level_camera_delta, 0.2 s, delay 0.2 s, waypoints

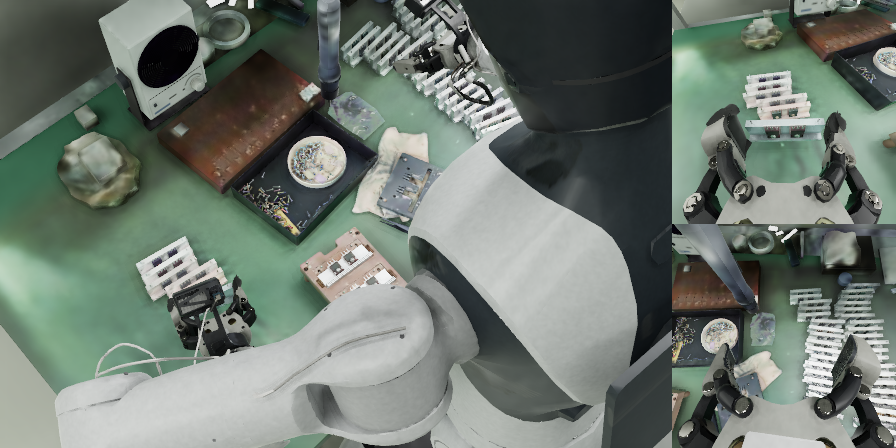R 137 1069 936, -60 58 56, 68 -1 73, 120. L -204 1189 535, -42 30 86, 90 0 44, 93. Camera 1266, 0 87 49, 100 0 0

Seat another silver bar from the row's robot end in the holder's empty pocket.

R505505495500500500493 L550490500478496486479
